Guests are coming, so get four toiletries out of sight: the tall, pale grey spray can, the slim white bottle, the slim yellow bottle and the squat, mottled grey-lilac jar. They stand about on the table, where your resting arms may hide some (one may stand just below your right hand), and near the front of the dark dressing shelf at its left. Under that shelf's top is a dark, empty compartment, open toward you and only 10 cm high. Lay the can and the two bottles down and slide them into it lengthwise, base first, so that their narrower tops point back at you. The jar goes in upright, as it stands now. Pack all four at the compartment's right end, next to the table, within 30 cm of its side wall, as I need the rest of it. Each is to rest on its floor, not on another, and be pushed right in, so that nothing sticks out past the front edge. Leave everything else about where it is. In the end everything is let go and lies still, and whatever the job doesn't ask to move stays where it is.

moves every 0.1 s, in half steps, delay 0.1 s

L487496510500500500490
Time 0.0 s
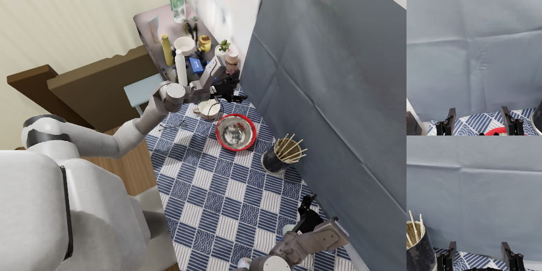C567 R590651256577530557559501419070e479675186 L537649360591526531532499405070e414675312

L476492520500500500490
L458486536499500502493
L446482544
L443480549
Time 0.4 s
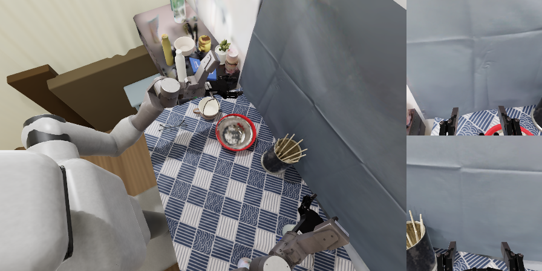C567 R590651256577530557559501419070e479675186 L529646367592527530531498405061e410674315

L444482547500500500500
L441482549
L438480551499500502500
L459488534
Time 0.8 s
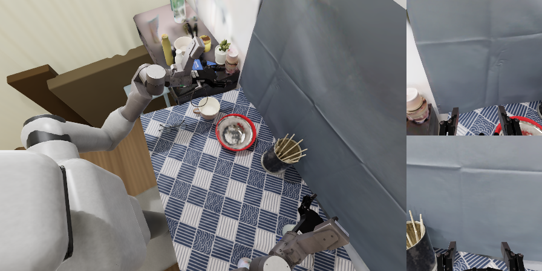C567 R590651256577530557559501419070e479675186 L519643374592528528530497405061e404672320

L458486536
L451484537e456480531
L441480550e449476537
L459488539501498503500
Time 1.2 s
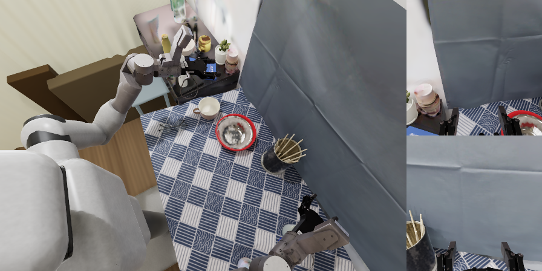C567 R590651256577530557559501419070e479675186 L510639381592528528530497405061e397669325

L459490534
L450486539
L441482550499500502500
L460488537
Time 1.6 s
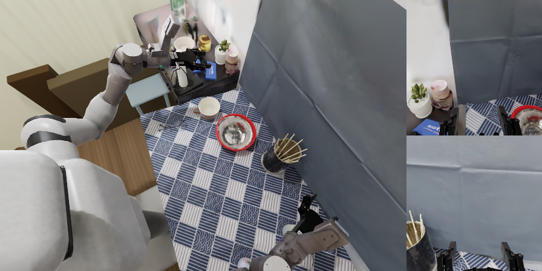C567 R590651256577530557559501419070e479675186 L501637388592529526528496404061e390665329

L459488539
L450486539e454468521
L441482550499498502500e447462525
L458492536
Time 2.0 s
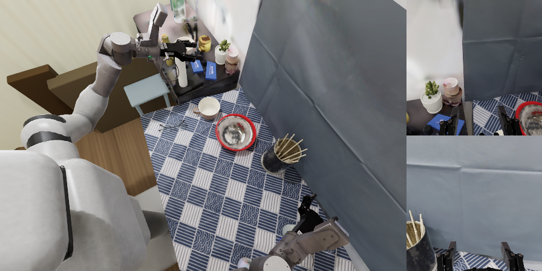C567 R590651256577530557559501419070e479675186 L492634396592529526528496404061e383660332

L461490535498500504500
L452486540498502504500
L442482551500498504500
L443486549499498508500
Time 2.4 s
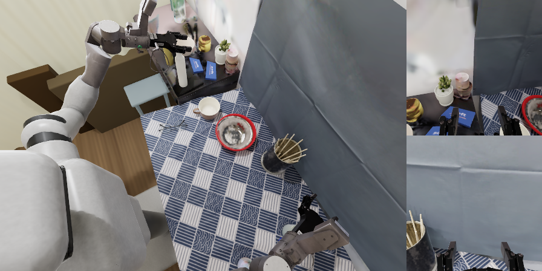C567 R590651256577530557559501419070e479675186 L482631404591533525528496404061e376652337

L442488551497500512500e461444529
L449490545498500510500e465444526
L450494548498498514500
L448496549496500518500
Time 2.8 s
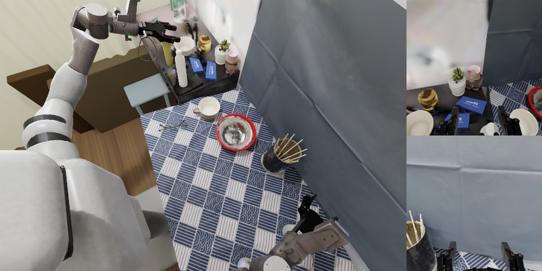C567 R590651256577530557559501419070e479675186 L473630412589540524528495404061e370644341

L457492542498498514500
L456498544498498519500
L450504548495500526500
L466500537498498519500
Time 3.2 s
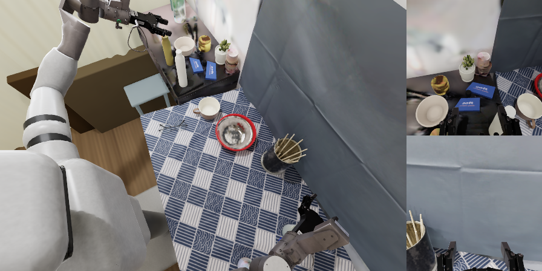C567 R590651256577530557559501419070e479675186 L463630421582553522528497404061e368632346

L473508532497496523500
L467518536493498532500
L467518540490496537500
L470524537489494539500
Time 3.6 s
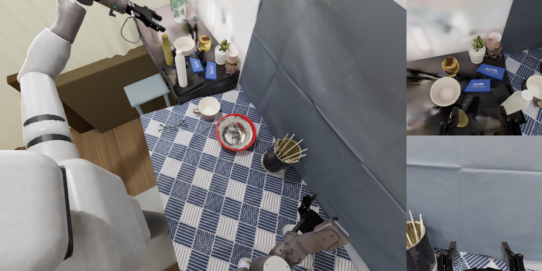C567 R590651256577530557559501419070e479675186 L457632428569569521530499405061e369618352

L475532533489494539500
L480536526491494535500
L486526516494496524500
L491522511494496519500
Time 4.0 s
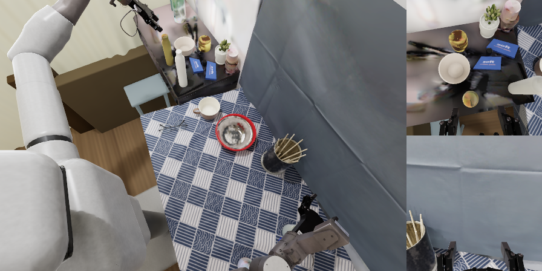C567 R590651256577530557559501419070e479675186 L453638433551584518534500406061e375604357

L491524509491496520500
L495522507492496518500
L494518508495496515500
L493516506497496512500
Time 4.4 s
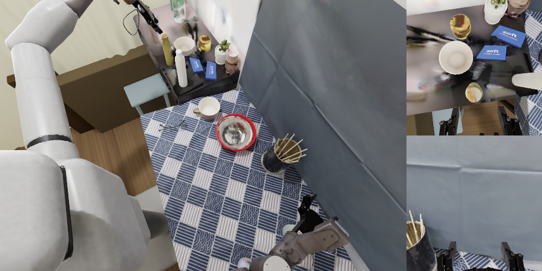C567 R590651256577530557559501419070e479675186 L452642435540590516536500407061e380598359

L497514503496498509500
L497516501495498511500
L497516503497498512500
L499512502496498509500
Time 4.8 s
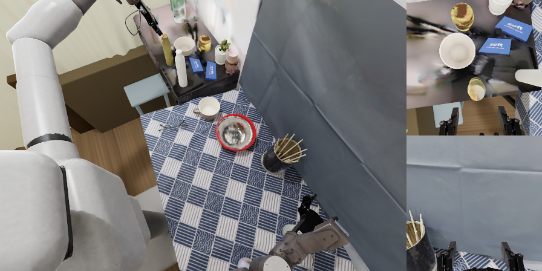C567 R590651256577530557559501419070e479675186 L451645435534593514538500407061e384595360

L500508500
L500502500
hold
hold
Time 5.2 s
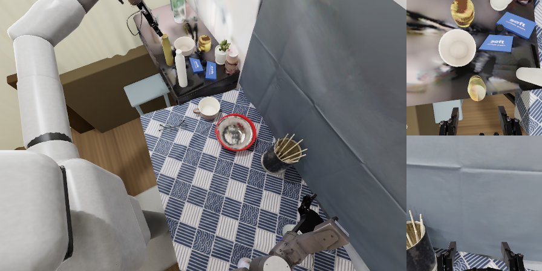C567 R590651256577530557559501419070e479675186 L451645435532594513538500408061e386594360

hold
L502508501
L504514502
L508530506
L513540506
L507530503
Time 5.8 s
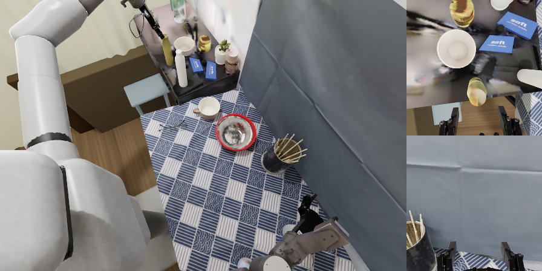C567 R590651256577530557559501419070e479675186 L453652436531594513539500408061e387594361

L507526503
L511524505
L507526505e506492501
L505520504e504490500
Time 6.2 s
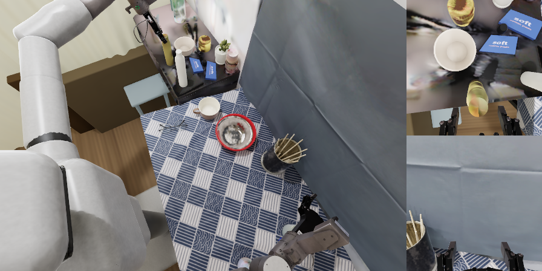C567 R590651256577530557559501419070e479675186 L455656436532594512538499408061e388595361

L500516504
L503510503
L504510502
L503512503
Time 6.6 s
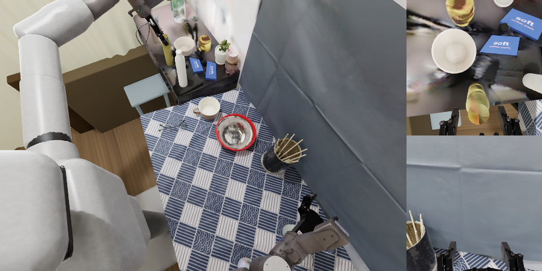C567 R590651256577530557559501419070e479675186 L455659437531594513539500408061e389594361

L505512502
L505510502
L504504502
hold
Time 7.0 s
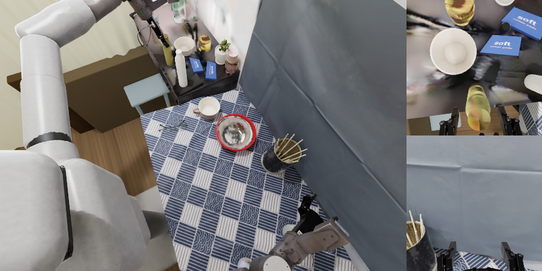C567 R590651256577530557559501419070e479675186 L455661437531594513538500408061e389594361

L503498503
L503498503
hold
hold
